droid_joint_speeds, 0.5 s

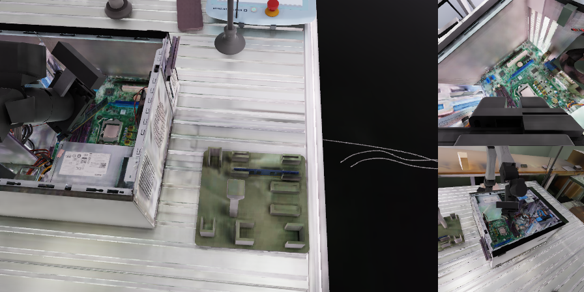R joints 33 97 66 -22 8 36, 344 227 83, 57 21 -80, -1 -97 -26, 2. Camera 255 -239 676, 34 30 -89, 64 -77 -2

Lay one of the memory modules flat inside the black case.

[0.00, 0.02, -0.12, 0.17, -0.03, 0.04, 1.00]
